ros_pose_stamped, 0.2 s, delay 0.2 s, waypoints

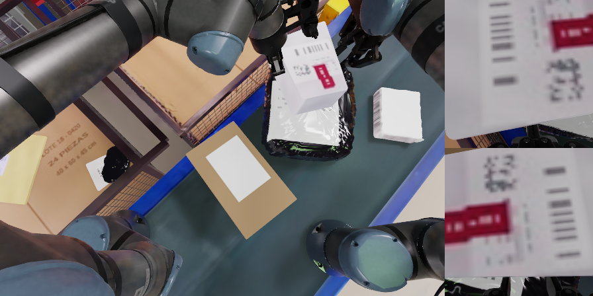R 471 -269 628, -8 30 -95, 98 18 -3, 39. L 444 -116 623, 5 -35 -93, -98 -19 2, 0. Camera 75 -1 1147, 27 4 -96, 5 -100 -2
right_pose: {position: {x: 0.4705, y: -0.2686, z: 0.6280}, orientation: {x: -0.632, y: -0.759, z: -0.091, w: 0.130}}
right_gripper: {position: 0.0395}
left_pose: {position: {x: 0.4442, y: -0.1155, z: 0.6234}, orientation: {x: 0.761, y: -0.623, z: 0.133, w: 0.124}}
left_gripper: {position: 0.0004}

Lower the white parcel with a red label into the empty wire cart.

right_pose: {position: {x: 0.4867, y: -0.2484, z: 0.6241}, orientation: {x: -0.623, y: -0.764, z: -0.100, w: 0.133}}
right_gripper: {position: 0.0390}
left_pose: {position: {x: 0.4646, y: -0.1049, z: 0.6200}, orientation: {x: 0.764, y: -0.618, z: 0.135, w: 0.123}}
left_gripper: {position: 0.0000}
